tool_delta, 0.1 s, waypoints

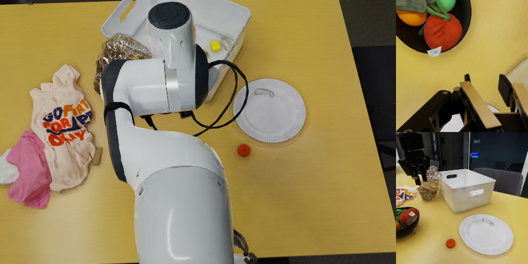R -44 797 417, 1 100 3, -27 -3 96, 40. Camera 1014, 0 92 40, 100 0 0

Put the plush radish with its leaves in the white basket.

R539438508493502511501
